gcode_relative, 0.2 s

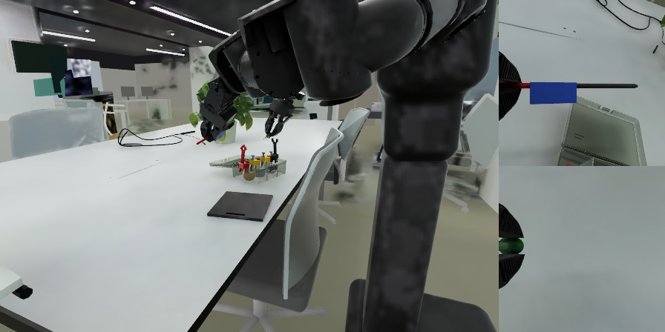R 458 -269 111, 44 -10 -90, -88 16 -45, 16. L 517 131 159, 57 -49 -66, -79 -9 -61, 6. Camera 89 833 297, 38 -89 -28, -92 -39 -1

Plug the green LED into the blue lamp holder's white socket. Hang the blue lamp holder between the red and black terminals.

T1 G91 G1 X3.7 Y11.7 Z4.2 A-2.9 B1.4 C5.9 S0.2
T2 G91 G1 X-0.7 Y-26.6 Z1.5 A1.9 B-2.0 C-6.2 S0.0
